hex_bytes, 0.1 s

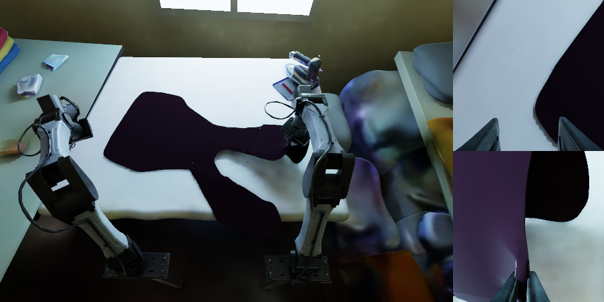R 245 789 527, 0 99 11, 74 7 -67, 9. L -544 762 548, -20 85 48, 93 0 37, 44. Camera 917, 0 85 53, 100 0 0

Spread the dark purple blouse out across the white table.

8147C179D84081581BFFF8028067FD7F87FC8068C3
